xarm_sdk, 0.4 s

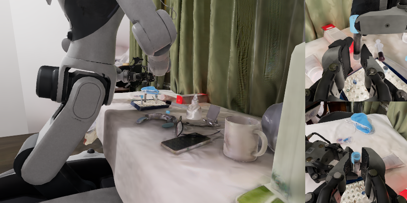R 308 114 214, 29 95 -12, 96 -29 0, 15. L 305 121 167, 80 -60 -1, -60 -80 2, 11. Camera -143 -942 259, 38 90 -21, 92 -39 0
right.set_servo_cartesian([307.7, 113.7, 214.4, -178.3, -83.2, 71.4])
right.set_gripper_position(109)
left.set_servo_cartesian([304.8, 120.6, 166.6, 108.2, -89.1, 34.8])
left.set_gripper_position(77)

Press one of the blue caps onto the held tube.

right.set_servo_cartesian([307.6, 114.3, 215.3, -185.2, -57.9, 81.7])
right.set_gripper_position(182)
left.set_servo_cartesian([305.5, 119.1, 168.5, 90.4, -89.3, 52.8])
left.set_gripper_position(0)
